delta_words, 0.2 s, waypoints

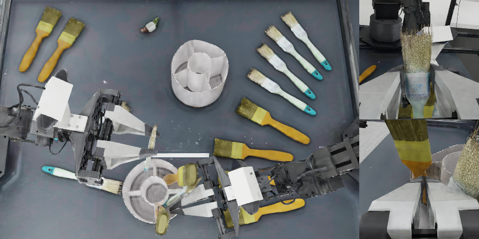R -6 710 29, -96 13 -26, -26 0 96, 0. L -51 572 125, 99 6 -15, -14 -17 -98, 25. Camera 822, 0 96 28, 100 0 0

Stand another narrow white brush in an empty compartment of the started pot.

R right 10 down 27 away 3 tipaway 1 tipright 4 L right 13 up 4 away 1 cw 1 tipright 3 close 25
